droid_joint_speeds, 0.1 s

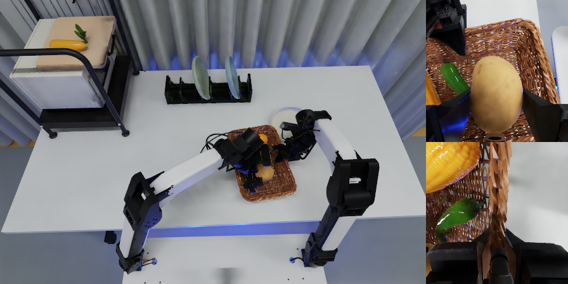R joints 2 105 82 -70 -27 -8, 322 -217 88, -9 45 -89, 12 -88 -46, 9. L joints -55 115 102 -49 14 32, 250 -128 137, 5 -52 -85, -100 -1 -5, 61. Camera -102 19 947, 51 1 -86, -2 -100 -2

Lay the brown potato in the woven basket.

[0.00, 0.00, 0.00, 0.00, 0.00, 0.00, 1.00, -0.03, 0.25, 0.03, 0.19, 0.03, 0.02, 0.77]
